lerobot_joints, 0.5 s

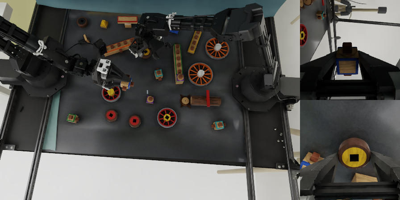R joints -16 39 -18 0 69 -152, 144 29 33, 0 0 -100, -71 70 0, 51. L joints -11 -9 62 0 -47 -93, -73 75 199, -18 -98 -10, 4 -11 99, 30. Camera -307 -14 811, 27 1 -96, 7 -100 1
{"right_j1.pos": -16.4, "right_j2.pos": 38.5, "right_j3.pos": -17.6, "right_j4.pos": 0.1, "right_j5.pos": 69.1, "right_j6.pos": -151.7, "right_grip.pos": 78, "left_j1.pos": -10.8, "left_j2.pos": -9.4, "left_j3.pos": 62.4, "left_j4.pos": 0.2, "left_j5.pos": -47.1, "left_j6.pos": -93.2, "left_grip.pos": 47}

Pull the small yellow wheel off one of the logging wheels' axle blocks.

{"right_j1.pos": -16.1, "right_j2.pos": 38.1, "right_j3.pos": -17.7, "right_j4.pos": 0.0, "right_j5.pos": 69.7, "right_j6.pos": -151.8, "right_grip.pos": 14, "left_j1.pos": -10.6, "left_j2.pos": -9.6, "left_j3.pos": 62.1, "left_j4.pos": 0.6, "left_j5.pos": -46.9, "left_j6.pos": -93.4, "left_grip.pos": 0}
